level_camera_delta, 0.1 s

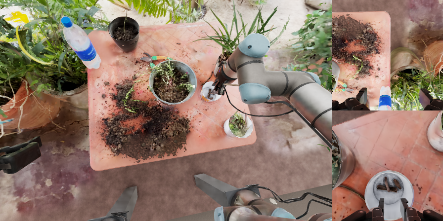R 285 668 291, 0 100 -1, -17 -1 -98, 30. L -290 360 15, -8 89 44, -99 -2 -14, 87. Camera 773, 8 96 25, 100 -8 0

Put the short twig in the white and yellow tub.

R500500503500500500501
